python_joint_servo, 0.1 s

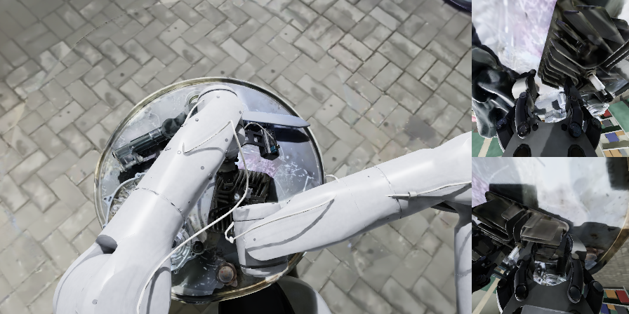R joints 14 -64 -17 -116 171 -13 -78, 317 -51 40, 15 -3 -99, -97 17 -15, 53. L joints 164 106 -138 -38 -25 -55 -64, 459 -43 37, -13 2 -99, -98 17 14, 50. Camera 277 -7 765, 28 -9 -96, -32 -95 -1
right.servo_j([0.240, -1.121, -0.303, -2.027, 2.980, -0.231, -1.353])
right.gripper.move(0.053)
left.servo_j([2.856, 1.856, -2.411, -0.669, -0.438, -0.963, -1.125])
left.gripper.move(0.050)

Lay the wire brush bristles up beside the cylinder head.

right.servo_j([0.243, -1.120, -0.301, -2.028, 2.981, -0.232, -1.356])
right.gripper.move(0.054)
left.servo_j([2.856, 1.856, -2.411, -0.669, -0.438, -0.964, -1.126])
left.gripper.move(0.051)
